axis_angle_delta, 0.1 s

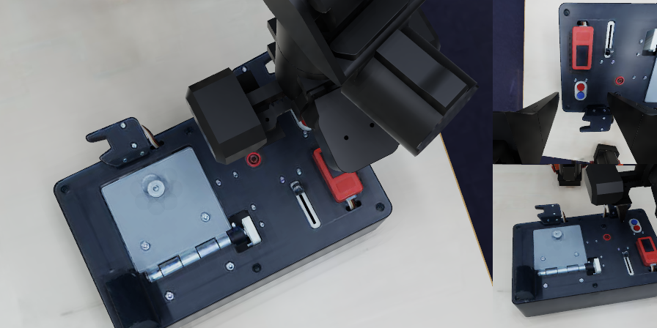R 233 130 118, 5 1 -100, 18 -98 0, 60. Camera 405 27 764, -21 6 -98, 28 96 0

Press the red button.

position: -0.4 -0.1 1.3; rotation: 0.25 -0.97 0.01 2.1; gripper: 8.6
